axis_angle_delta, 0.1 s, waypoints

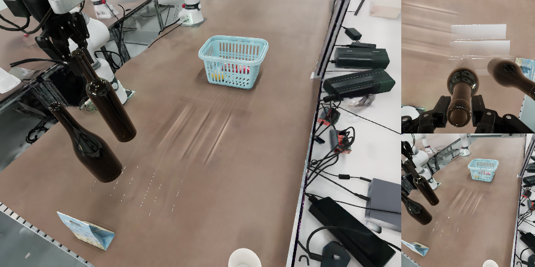R 370 -290 465, 0 1 -100, 19 -98 -1, 29. Camera 888 -614 742, -34 56 -75, 91 41 -11

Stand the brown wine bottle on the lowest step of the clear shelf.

position: 1.3 0.3 0.1; rotation: -0.31 0.65 -0.70 0.3; gripper: 0.0
